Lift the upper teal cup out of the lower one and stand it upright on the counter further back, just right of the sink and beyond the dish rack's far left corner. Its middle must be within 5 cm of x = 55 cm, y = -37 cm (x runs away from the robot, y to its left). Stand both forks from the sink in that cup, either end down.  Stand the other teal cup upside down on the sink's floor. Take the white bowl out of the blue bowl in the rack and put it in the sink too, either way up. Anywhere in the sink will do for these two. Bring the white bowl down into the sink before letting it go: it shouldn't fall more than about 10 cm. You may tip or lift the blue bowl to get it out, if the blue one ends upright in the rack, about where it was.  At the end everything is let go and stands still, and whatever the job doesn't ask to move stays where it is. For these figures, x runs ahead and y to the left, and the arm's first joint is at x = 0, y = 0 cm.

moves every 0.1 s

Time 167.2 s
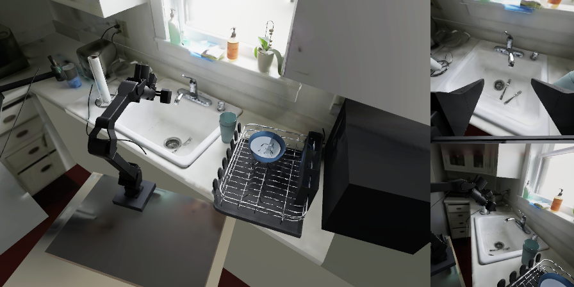C546 R435686509519565574597500475086

R509501503500503500500
R533504510499509499500
R565509516498518498500
R593515516498526497500
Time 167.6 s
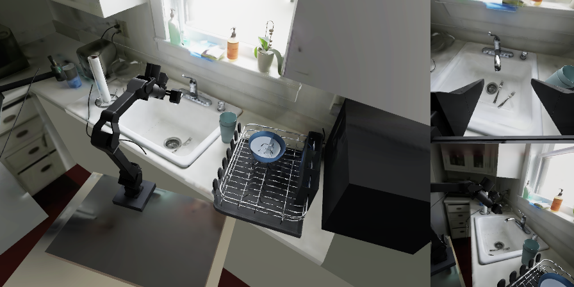C546 R452689513533566568591497459086

R612522507497530496500
R618527494497530496500
R610529482497528497500
R589526476498523498500
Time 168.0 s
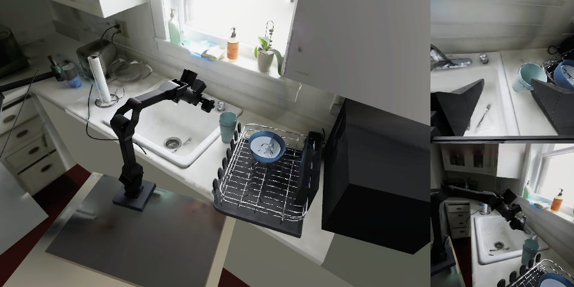C546 R496700510559566546568490427086

R555517482498514499500
R522508492499505500500
R504501500
hold
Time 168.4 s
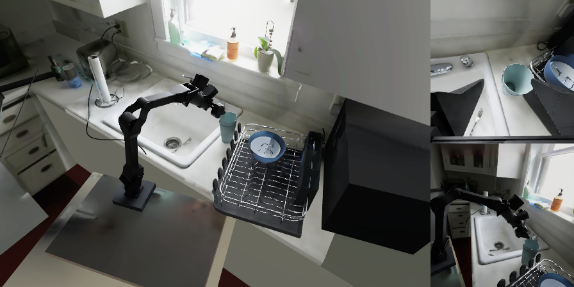C546 R506703506563566540561489422086

hold
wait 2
R503505503500500500487
R507508505500500500487
R506508504
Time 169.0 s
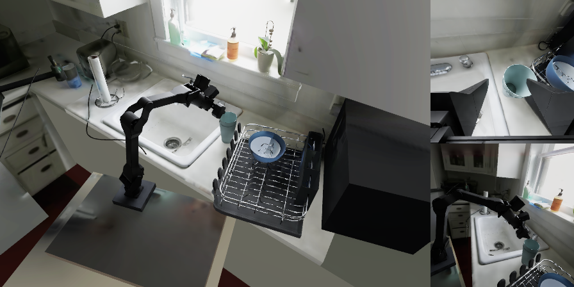C546 R507705508563566540561489422072

R506506504500500500489
R507507506500500499484
R505507504
R505506505500500500491
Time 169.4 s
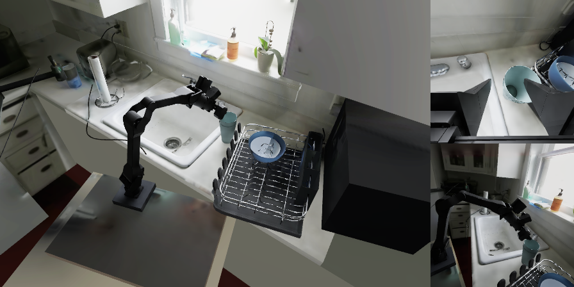C546 R510708509564566540561489422053

R507509505500500500485
R506507505
R506508504500500500494
R506510504500500500490
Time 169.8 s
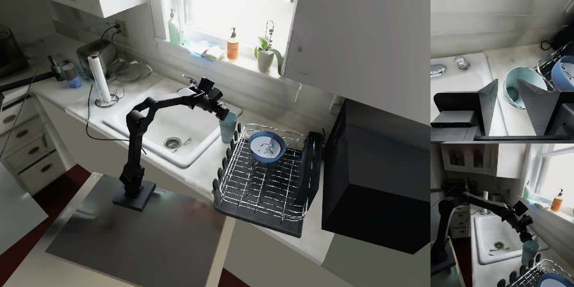C546 R512711511564566540561489421034

R505507503
R504509502
R504510503
R503510503
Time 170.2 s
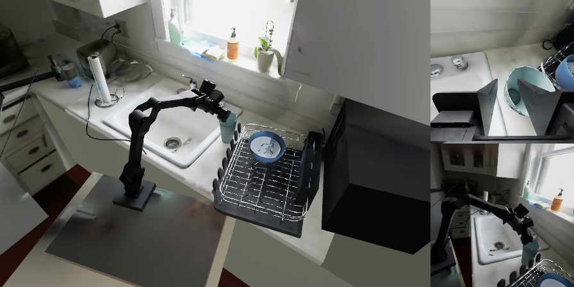C546 R514715512564566540561489421035

R502505501500500500465
R500502500500500500465
R500500500500500500481
hold
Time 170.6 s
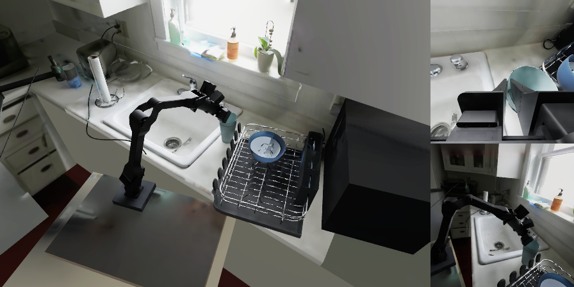C546 R514715513564566540561489421004

hold
hold
R500495500
R500488500
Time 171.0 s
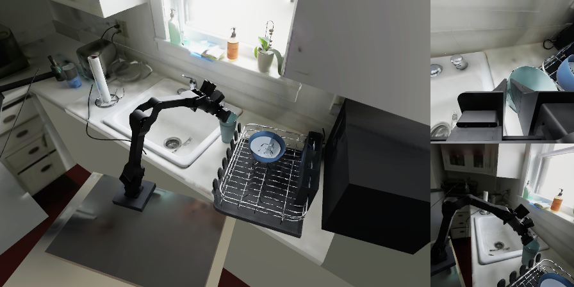C546 R514714513564566540561489421004

R500485499
R500484499
R499484500
R499484500
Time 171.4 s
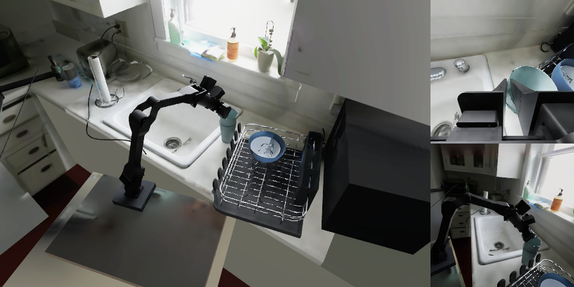C546 R514708513564566540561489421004

R499485500
R500484499
R500484499
R499485500
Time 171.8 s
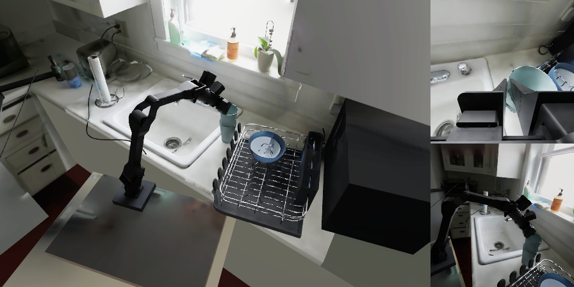C546 R514702513564566540561489421004

R499485500
R500486499
R500485499
R500485499
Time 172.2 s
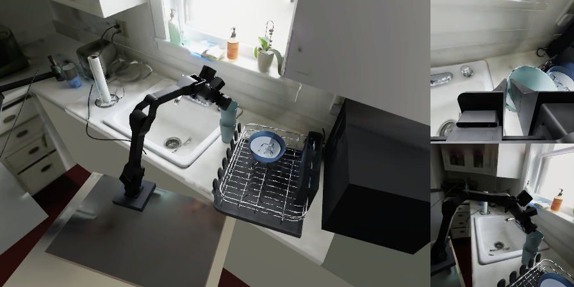C546 R514696513564566540561489421004

R499485500
R500485500
R500485501
R501485502
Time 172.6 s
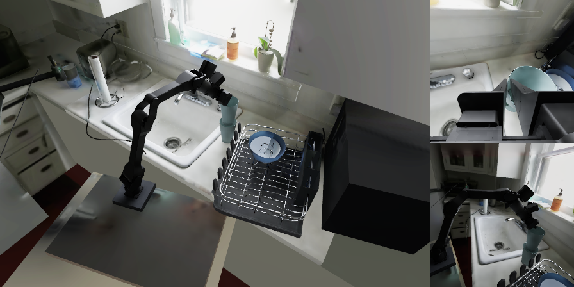C546 R514690513564566540561489421004

R502486503501500499496
R502488502
R502492505501500499496
R504495508501500498496
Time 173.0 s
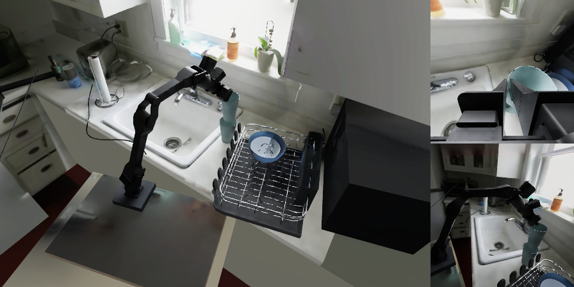C546 R515686515565564541561489422004

R504495509502500497496
R504496507
R504496506502500498496
R504497505
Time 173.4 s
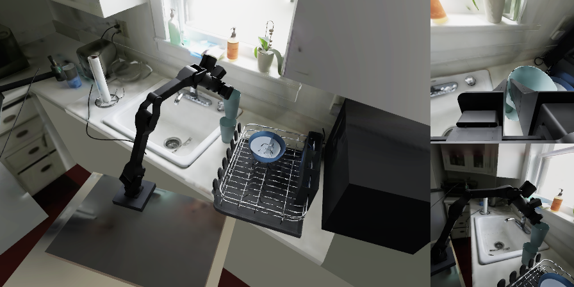C546 R516684517566561543561489421004

R503497505501500498496
R502497504
R502498505501499499496
R502498504
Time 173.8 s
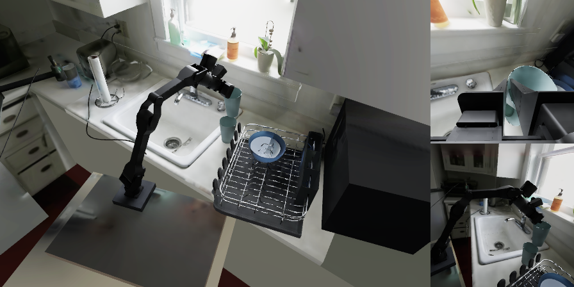C546 R518683520567559544561489421004

R502497504501500499496
R502497504
R502498504501500499496
R502498503
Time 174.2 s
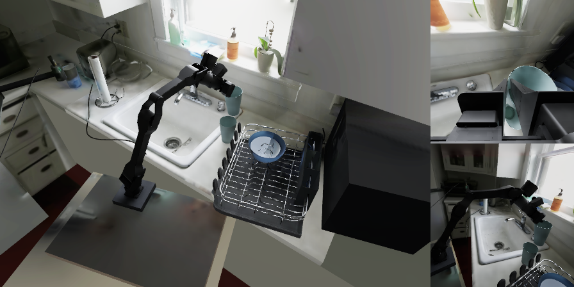C546 R519683521568558545561489421004

R502498503501500498496
R502498504
R502498504
R501497504501499499496
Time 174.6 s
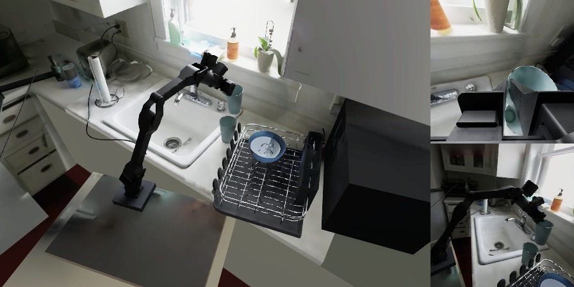C546 R519682523569556545561489421004

R501498503
R501499503
R501499501
hold
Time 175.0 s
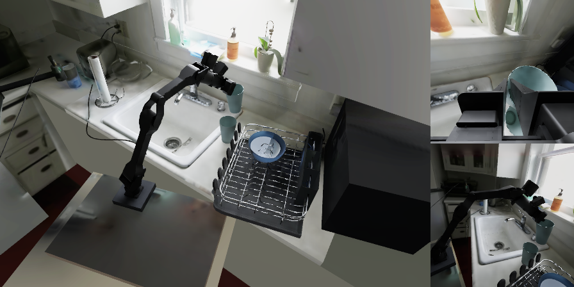C546 R520681523569556546561490422004

hold
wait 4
R508522510498497501496
R524570526493490504496
R532613535489484508496
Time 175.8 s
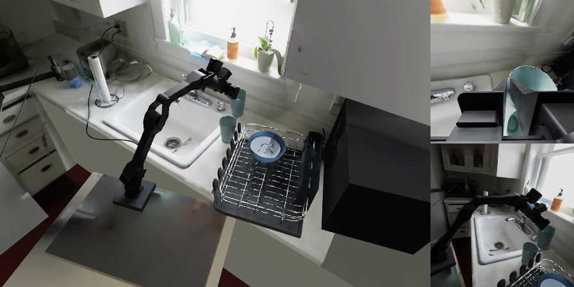C546 R525699530563561549568488428004

R525605525490486508496
R510549510496493504496
R503506502
R500494501
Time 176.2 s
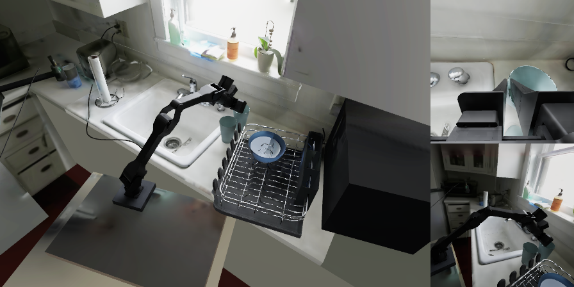C546 R530719533554567550575487436004

R500498500
hold
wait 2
R500501501
R501504500
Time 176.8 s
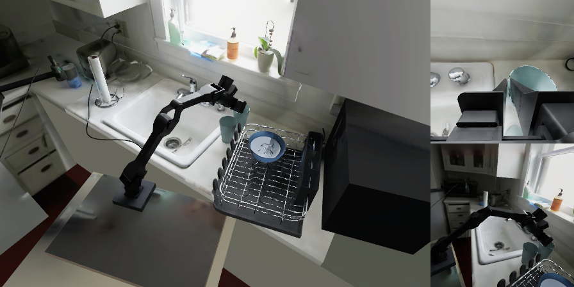C546 R530719534554567550575487435004

R501506501
R501506501499501501496
R501506501
R501506501
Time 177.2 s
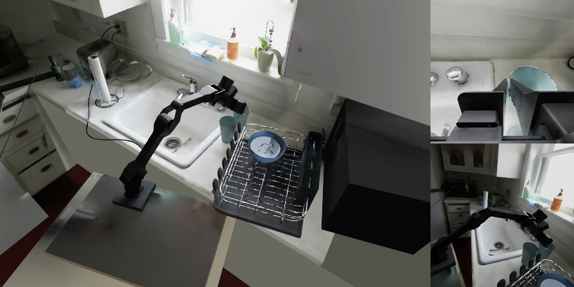C546 R530721534554568550575488435004

R501504500
R500502500
R500500499500500500526
R500500500500500500526
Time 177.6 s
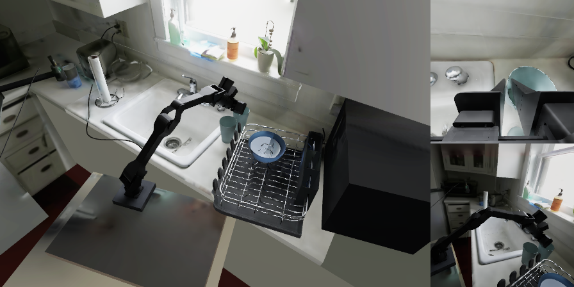C546 R530722534554568550575488435019

R500500500500500500522
hold
R498495497
R495490496
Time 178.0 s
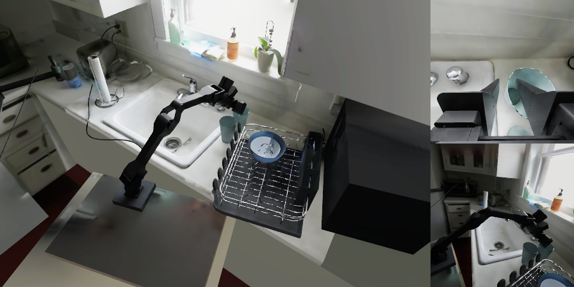C546 R529720534554568550575488435030

R497493497
R497492498
R496489497
R496492497
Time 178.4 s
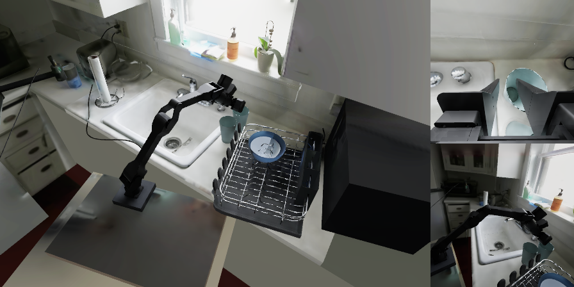C546 R528717532554568550575488435030

R497491496500500500511
R495491495500500501511
R493488494500500500527
R492488493500500500520
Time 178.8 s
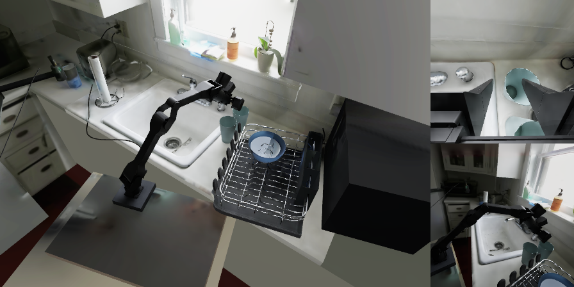C546 R526712530554568550575488435058

R492490493500500500534
R492490493500499500522
R495493496500500500512
R498498499
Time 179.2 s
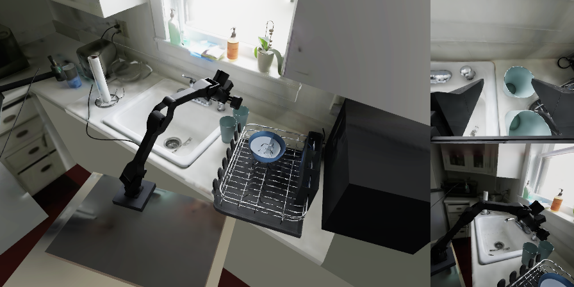C546 R524709528554568550575488435086

hold
hold
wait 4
R501500499501501499500
R501501497501502498500
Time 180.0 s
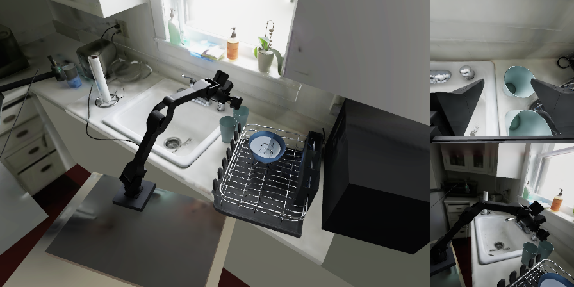C546 R524710528554568549575488434085

R500501496502503497500
R499500494504505496500
R498500493505506495500
R497501491505506495500
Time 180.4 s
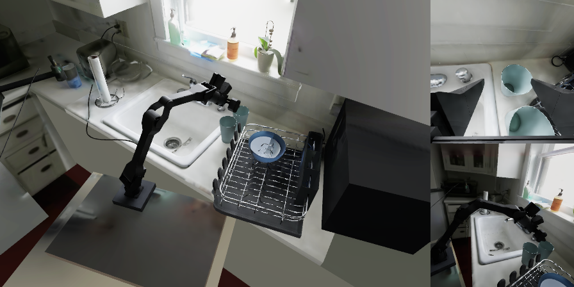C546 R523710525562562549569487429085

R495501489506507495500
R493502485507507494500
R492503483507508494500
R490503480507508494500
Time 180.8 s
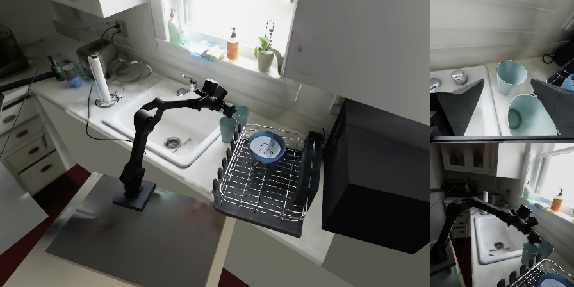C546 R520711519571552547561488421085

R488502478508508494500
R485504477508508494500
R484504475508508494500
R484503475508507495500
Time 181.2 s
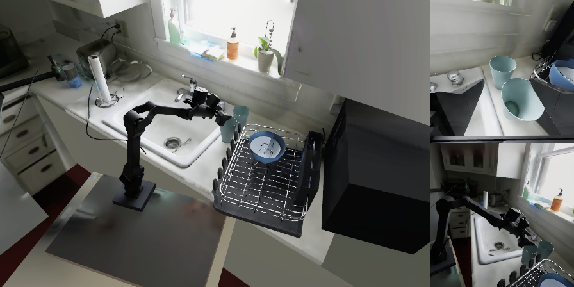C546 R514713510580541544551492414085

R484504475508506496500
R484503477507506496500
R486503479506505496500
R488502483505504496500
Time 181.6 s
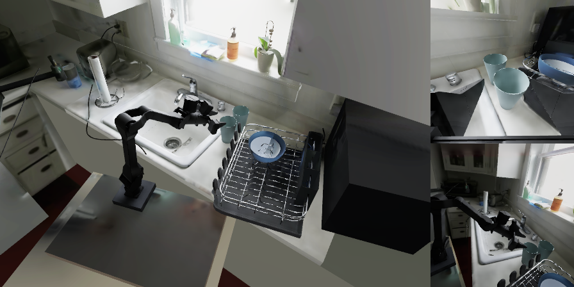C546 R509714501585533541544497410085

R491502487504503498500
R495501491503502499500
R498498496
R499498499
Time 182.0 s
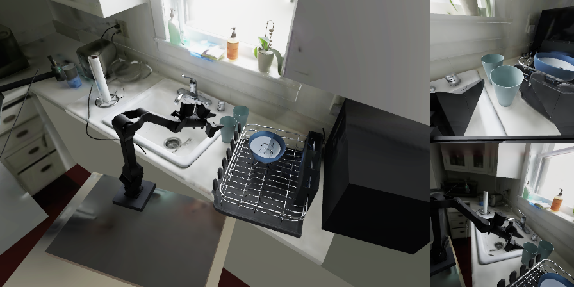C546 R507714499587531540542500409085

hold
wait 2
R504498504
R514496517500499499500
R525495531500498500500
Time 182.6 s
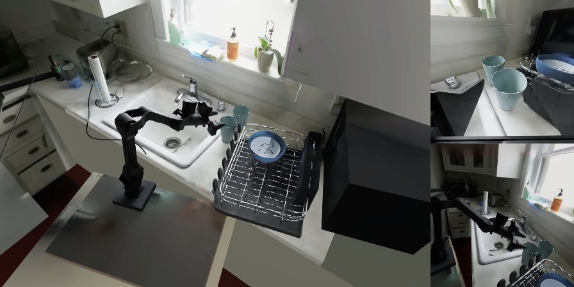C546 R511713503587530540542500409085

R533495539500498500500
R534498540500498500500
R529501535500498499500
R519502523
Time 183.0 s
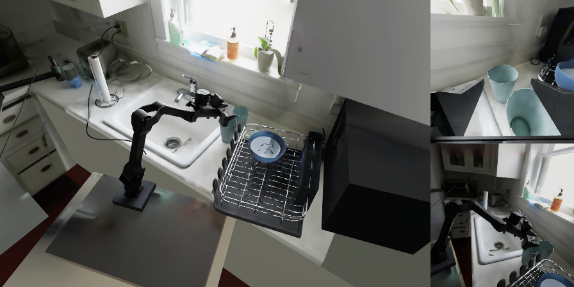C546 R523713517586530542544500410085

R508502510
R501501502
hold
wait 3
R496500497
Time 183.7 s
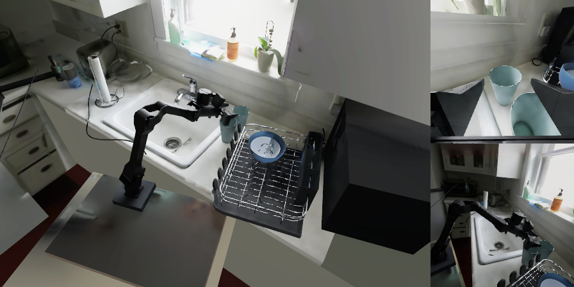C546 R524714518585530543545500411085

R487499485
R476499471500501501500
R468500462500502501500
R466503459
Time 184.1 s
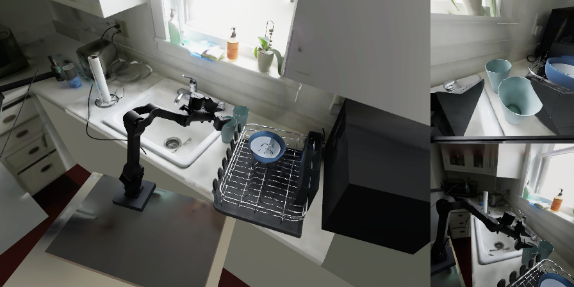C546 R514714507586531541544500410085

R470505463500502500500
R480503475
R492501490
R498499498
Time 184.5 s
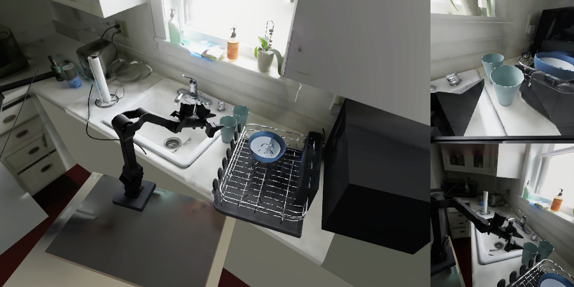C546 R507714498586531540542500409085

R500500500
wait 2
R502505500501501497500
R503511500502501495500
R503510500501501496500
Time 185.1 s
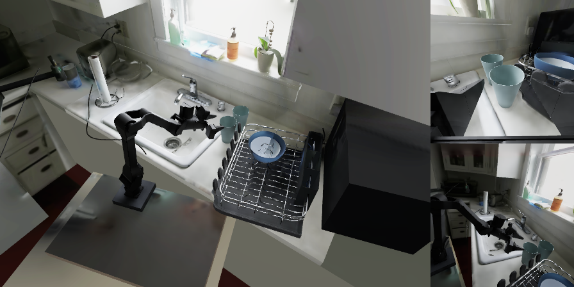C546 R507717499588526540542500409085

R503510500502500496500
R504511501502500495500
R502510501502500496500
R503509501502500496500
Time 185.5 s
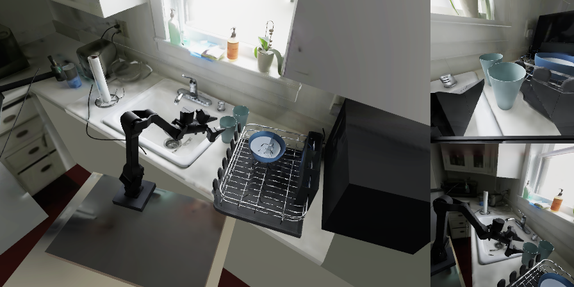C546 R509721499589520541541500409085

R505512502502500496500
R504509502502500497500
R504508502501500496500
R506510502502500495500
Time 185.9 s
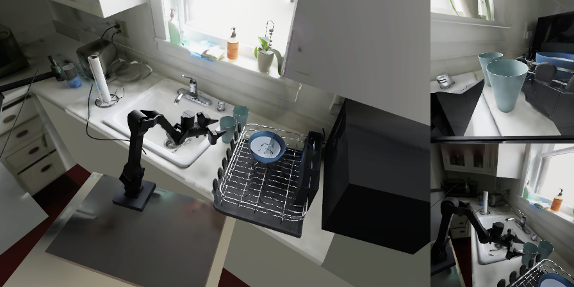C546 R511725500590514541541500409085

R505508502502500496500
R506507503501500496500
R508509504501500496500
R506506503501500497500
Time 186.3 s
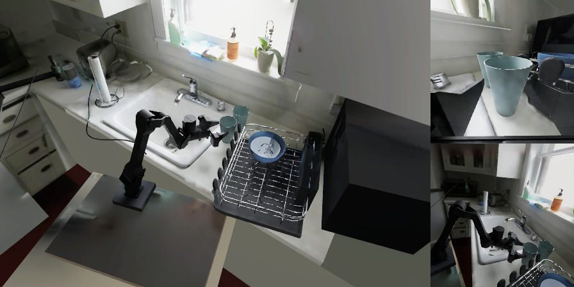C546 R513728501591509541541499409085

R507504502502500497500
R510504505502500496500
R508502504502500497500
R508502503501500498500
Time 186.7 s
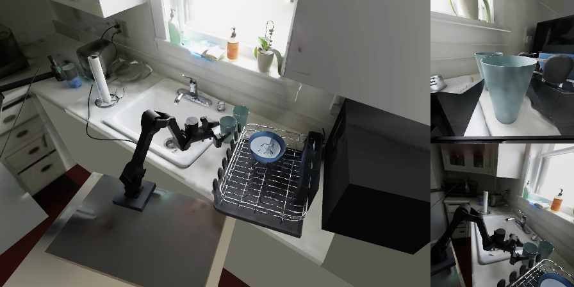C546 R516730502591504541541500409085

R508502504501500497500
R509502505501500497500
R505501503500500498495
R502500501500500500495
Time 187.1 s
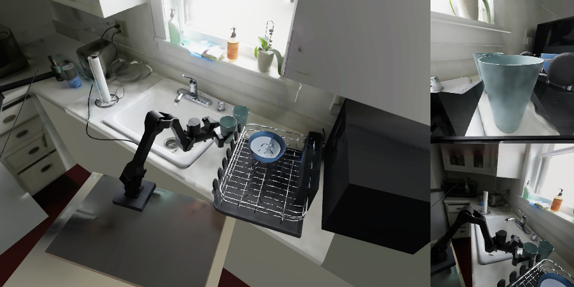C546 R519730504591501541541500409083

R500500500500500500492
R500500501500500500492
R500500500500500500495
R500499500500500500492
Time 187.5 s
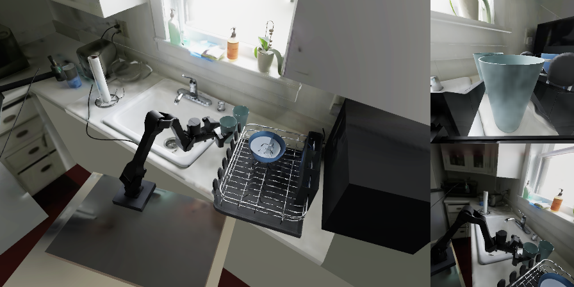C546 R519730504591501541541500409077

R500501500500500500495
R500500500500500500495
R500494500500500501506
R500488500
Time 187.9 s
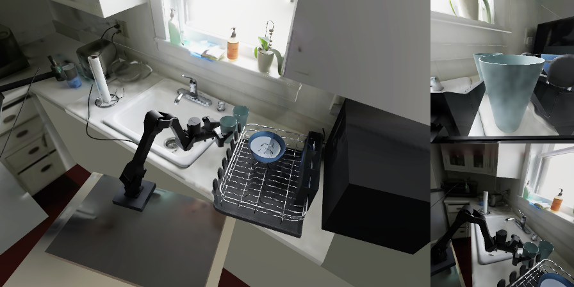C546 R519729504591502541541500409076

R500491500
R498491499499500501500
R496489499499500502500
R494487500499500503500
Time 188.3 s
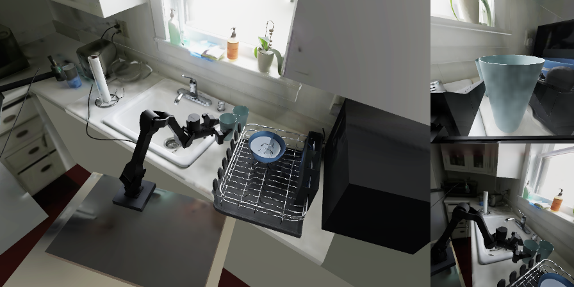C546 R518725504591504541541499409076

R493488500499500503500
R496493500
R499497499
hold
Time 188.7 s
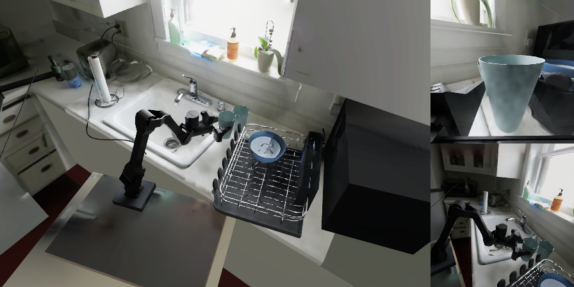C546 R517722504591506541541500409076

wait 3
R498499502
R495496506503498501500
R491493512507497503500
R487488518511495504500
R482484524514494505500
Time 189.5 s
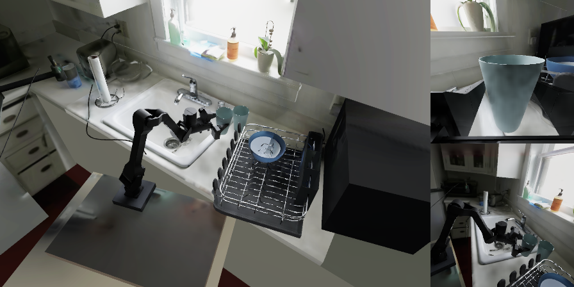C546 R513719509589505546545511411076

R477480527517493507500
R472477530519491509500
R467475533521490510500
R463472533523489512500
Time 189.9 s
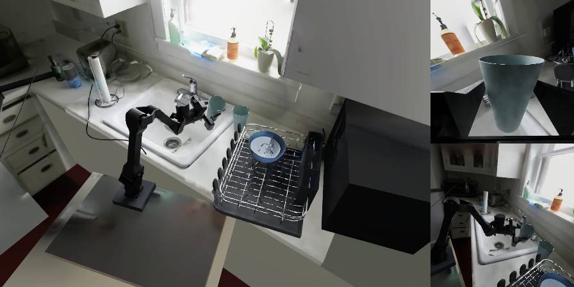C546 R500709522582502557552540424076

R459472533523488514500
R456470532524487515500
R452469530524487516500
R449468528524486518500
